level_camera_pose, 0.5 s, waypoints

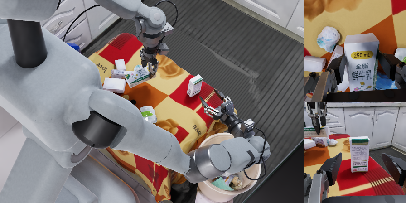R 229 1184 735, -49 12 86, 87 1 50, 72. L -21 1184 844, -10 99 -6, 49 0 -87, 52. Camera 1810, 0 86 51, 100 0 0
R557796434451512586587501550072 L495796461490599494549500413052

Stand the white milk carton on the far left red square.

R557796434450511586587501550072 L497789484518594528576505436048
